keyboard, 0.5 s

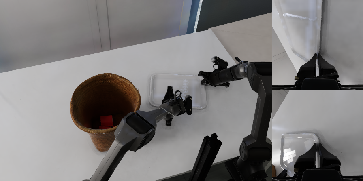R 323 1094 900, -43 81 41, 87 48 -5, 9. L 131 1095 762, -7 81 58, -6 57 -82, 7. Camera 1111, 0 79 61, 100 0 0

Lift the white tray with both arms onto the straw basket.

R> a4 r42 s2 i1 e1 x9 L> a4 r43 s2 i1 e1 x7
